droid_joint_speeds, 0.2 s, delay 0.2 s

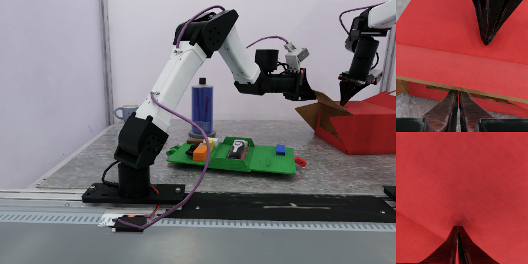R joints -2 118 108 -70 -5 49, 416 -275 139, 18 9 -98, -75 -64 -20, 0. L joints -41 129 87 40 30 2, 414 -173 161, 31 -95 -4, -95 -31 -1, 0. Camera -551 157 300, 96 4 -26, 4 -100 0

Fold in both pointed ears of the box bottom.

[0.00, 0.00, 0.00, 0.00, 0.00, 0.00, 1.00, 0.05, -0.07, -0.08, 0.04, 0.05, 0.00, 1.00]
